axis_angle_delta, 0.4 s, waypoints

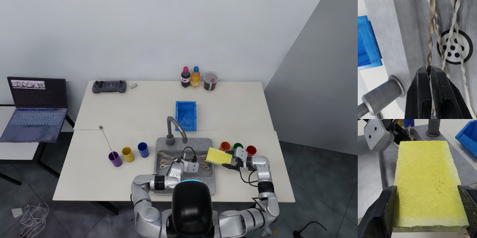R 302 -177 135, 28 88 -39, 95 -31 -1, 58. L 334 22 62, 65 -16 -74, -73 16 -67, 4. Camera -86 32 1086, 54 1 -84, 0 -100 -1

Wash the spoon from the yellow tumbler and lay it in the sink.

right position: -0.2 -0.6 0.0; rotation: 0.19 0.24 -0.95 0.8; gripper: 3.5
left position: -0.6 -1.1 -2.3; rotation: 0.26 0.80 0.54 7.3; gripper: 1.8
